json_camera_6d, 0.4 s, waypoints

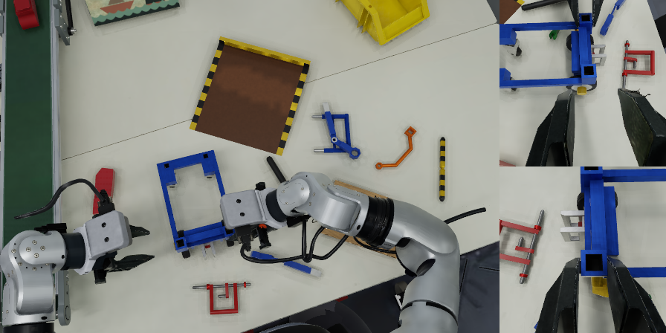R -29 103 891, -68 41 61, -26 -91 32, 18. L -157 117 822, 74 2 67, 27 90 -33, 33. Camera 947, 0 -34 -94
{"right": {"position": [-0.029, 0.103, 0.891], "rotation": [-0.685, -0.060, -0.726, -0.262, -0.909, 0.323], "gripper": 0.018}, "left": {"position": [-0.157, 0.117, 0.822], "rotation": [0.617, -0.426, -0.662, 0.271, 0.905, -0.329], "gripper": 0.033}}

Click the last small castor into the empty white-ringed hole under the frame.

{"right": {"position": [-0.029, 0.106, 0.894], "rotation": [-0.687, -0.061, -0.724, -0.265, -0.907, 0.328], "gripper": 0.000}, "left": {"position": [-0.157, 0.117, 0.822], "rotation": [0.617, -0.426, -0.662, 0.271, 0.905, -0.329], "gripper": 0.034}}
